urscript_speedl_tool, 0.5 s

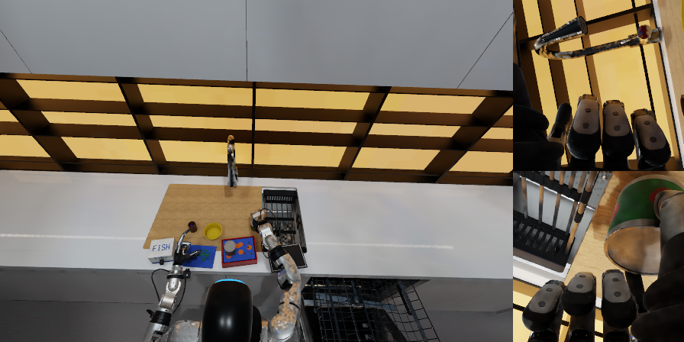R 28 900 530, -6 99 14, 23 15 -96, 52, tips -10 -63 143, -10 -130 145, 3 -82 91, 19 -84 92, 32 -91 85. L -231 812 389, 82 -23 52, -56 -15 81, 82, tips -13 51 139, -15 155 138, 6 89 85, 19 95 84, 32 100 78. Camera 963, 2 71 71, 100 -3 0

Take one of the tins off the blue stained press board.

speedl(in_tool([0.002, 0.003, 0.030, 0.01, 0.01, 0.00]), a=5) # right
rq_move(137) # right
set_thumb([0.000, 0.000, 0.000]) # right
set_index([0.000, 0.000, 0.000]) # right
set_middle([0.000, 0.000, 0.000]) # right
set_ring([0.000, 0.000, 0.000]) # right
set_little([0.000, 0.000, 0.000]) # right
speedl(in_tool([0.000, 0.000, 0.000, 0.00, 0.00, 0.00]), a=5) # left
rq_move(0) # left
set_thumb([0.000, 0.000, 0.000]) # left
set_index([0.000, 0.000, 0.000]) # left
set_middle([0.000, 0.000, 0.000]) # left
set_ring([0.000, 0.000, 0.000]) # left
set_little([0.000, 0.000, 0.000]) # left
